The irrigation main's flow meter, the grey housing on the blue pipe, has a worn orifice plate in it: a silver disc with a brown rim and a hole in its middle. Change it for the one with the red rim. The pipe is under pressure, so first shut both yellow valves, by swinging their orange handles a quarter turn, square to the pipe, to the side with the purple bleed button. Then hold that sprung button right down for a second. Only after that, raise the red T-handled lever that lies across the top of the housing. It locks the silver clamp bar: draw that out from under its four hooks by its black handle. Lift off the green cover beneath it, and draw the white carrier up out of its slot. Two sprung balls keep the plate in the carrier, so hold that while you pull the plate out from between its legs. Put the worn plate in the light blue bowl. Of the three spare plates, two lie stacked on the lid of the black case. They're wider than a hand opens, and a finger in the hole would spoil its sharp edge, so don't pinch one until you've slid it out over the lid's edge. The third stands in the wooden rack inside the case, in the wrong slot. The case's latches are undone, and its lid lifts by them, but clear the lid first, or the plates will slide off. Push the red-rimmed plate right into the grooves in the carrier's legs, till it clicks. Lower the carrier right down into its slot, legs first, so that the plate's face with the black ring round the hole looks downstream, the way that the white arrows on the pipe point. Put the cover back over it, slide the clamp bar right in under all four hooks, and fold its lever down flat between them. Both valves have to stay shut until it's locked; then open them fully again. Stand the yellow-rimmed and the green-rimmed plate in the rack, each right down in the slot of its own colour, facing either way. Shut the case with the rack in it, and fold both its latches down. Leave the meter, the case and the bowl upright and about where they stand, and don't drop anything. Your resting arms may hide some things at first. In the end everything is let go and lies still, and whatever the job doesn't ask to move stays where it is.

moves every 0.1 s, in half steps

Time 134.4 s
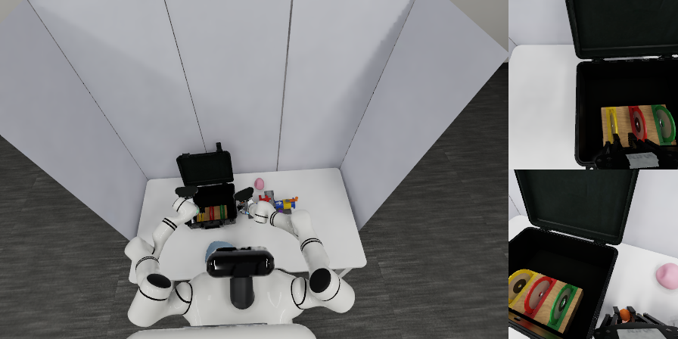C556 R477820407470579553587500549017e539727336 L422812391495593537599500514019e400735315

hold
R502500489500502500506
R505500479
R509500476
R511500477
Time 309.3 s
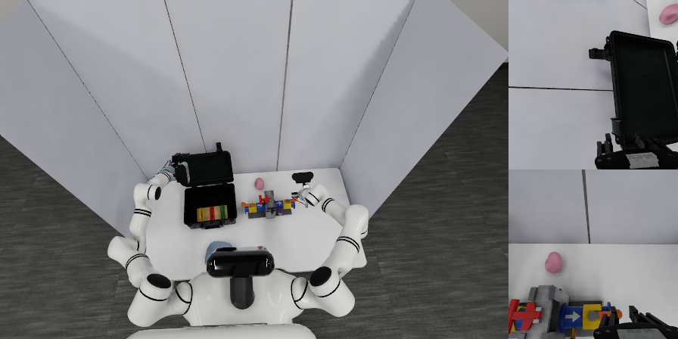C556 R550806414494587550599500512025e580710333 L406761437509554584507584446043e390725316

L506502498e501496504
hold
hold
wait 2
L503504510
L504512519
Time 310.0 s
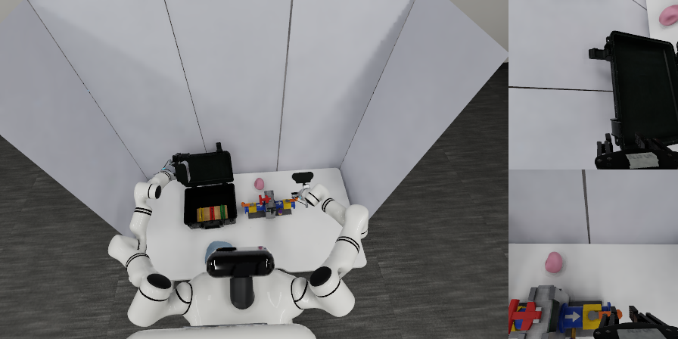C556 R550806414494587550599500512025e580710333 L406762439509554584507583445043e391725317

L508510514
L509512516499498498500
L508514521
L509510516
L507510517
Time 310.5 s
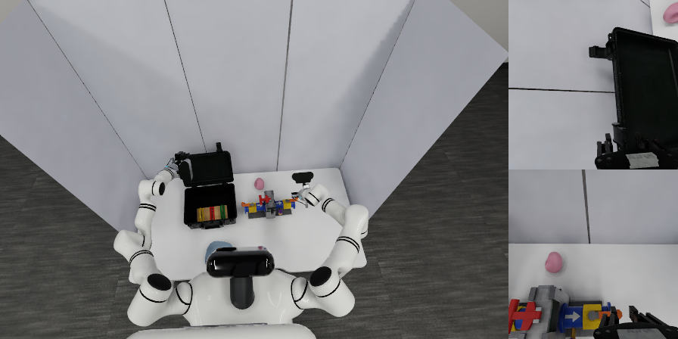C556 R550806414494587550599500512025e580710333 L407764443509554583508583445043e395724321

L508514521500498500500
L509512516
L508508511
L503508510
L505506506
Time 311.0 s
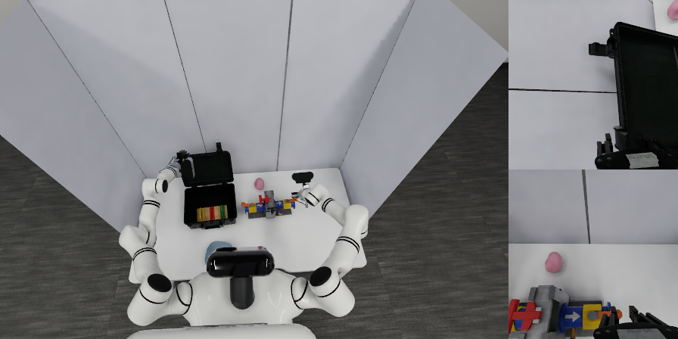C556 R550806414494587550599500512025e580710333 L408767447508554584508583445043e398723324

L504502502
L503502500500500500462
L503502500500500500462
L503502500500500500475
L502502499500500500493
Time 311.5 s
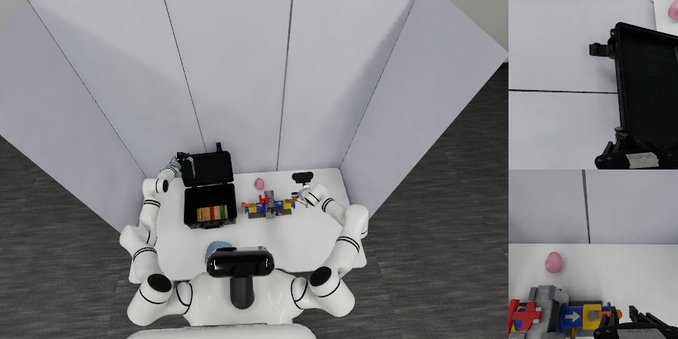C556 R550806414494587550599500512025e580710333 L408767447508554584508583445013e399723324

L502502499499500498493
L502502499499500498493
L503498488502500499490
L505496476
L506496471503500500490
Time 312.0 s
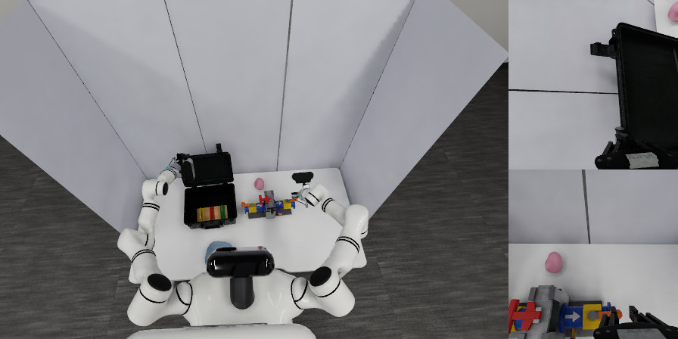C556 R550806414494587550599500512025e580710333 L409766444508553584509584447012e397725321

L505496469
L505498476501502502490
L505500476501502502490
L506500471503500500490
L508500470
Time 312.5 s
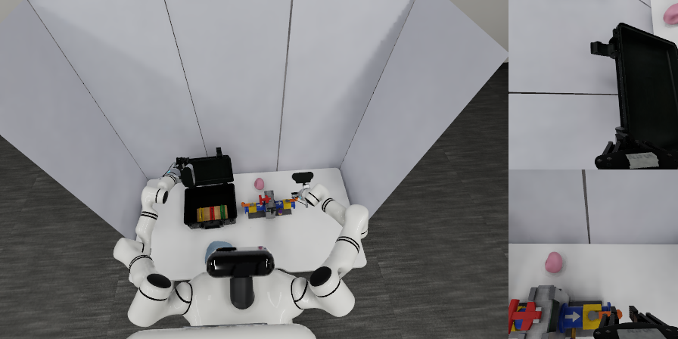C556 R550806414494587550599500512025e580710333 L410764438507551586508585449012e393730315

L508500470503502500490
L507502475
L507504475503500500490
L506504471
L508504470502500499490
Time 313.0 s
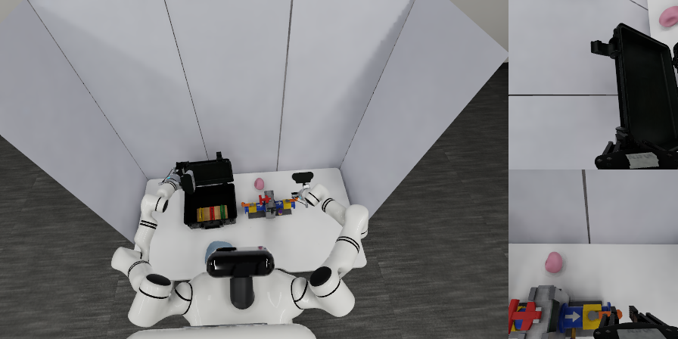C556 R550806414494587550599500512025e580710333 L411764431507548587507587451012e392734308

L508504470502500499490
L508506474
L508506474502502499490
L509508471503502500490
L509508468
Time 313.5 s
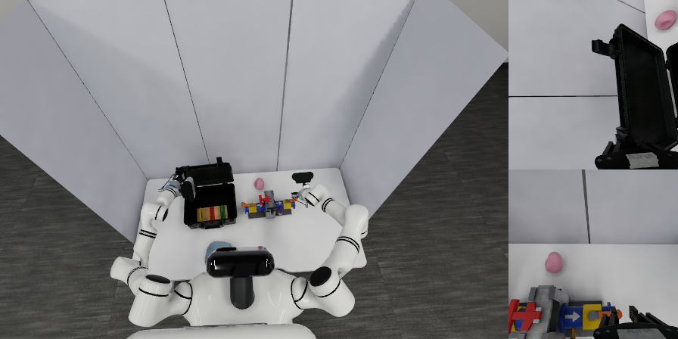C556 R550806414494587550599500512025e580710333 L411764424507546589507588454012e391738301

L509508468503500500490
L508508474
L508510474
L509512471502502499490
L510512470
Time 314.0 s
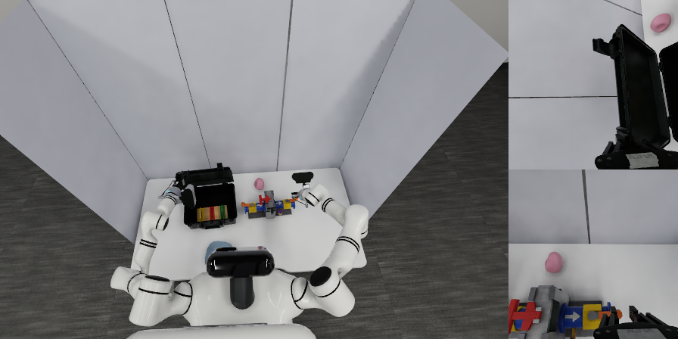C556 R550806414494587550599500512025e580710333 L412765418506543590507590456012e392742294

L510514470503500500490
L508512474
L510514473502502499490
L510516473
L510516470502502499490
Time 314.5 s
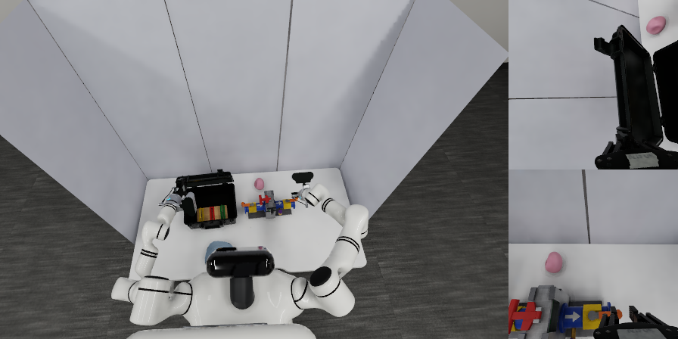C556 R550806414494587550599500512025e580710333 L413767411506541591506591459012e393746286

L510516470
L511516475502500499490
L511516477
L511518475502502499490
L512520472503502500490
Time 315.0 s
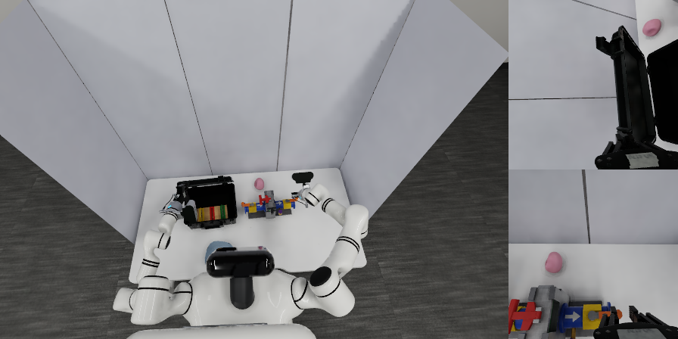C556 R550806414494587550599500512025e580710333 L414769405506538592506592462011e396748278

L510522470
L511518475
L509520476502500499490
L509522476
L509522476502502499490
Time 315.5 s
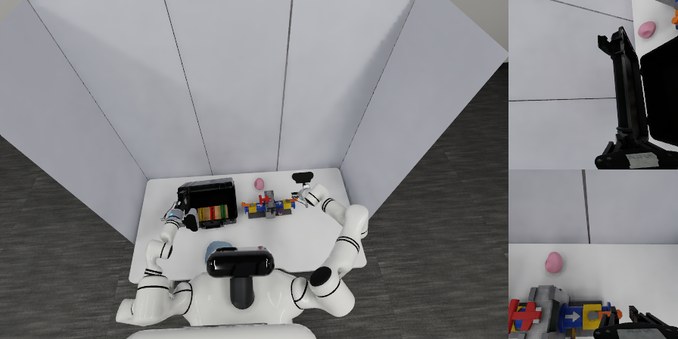C556 R550806414494587550599500512025e580710333 L415773399506535593506593464011e400750270

L508522474
L508520477500500500490
L506520478503500500490
L506522478
L506524478503500500490
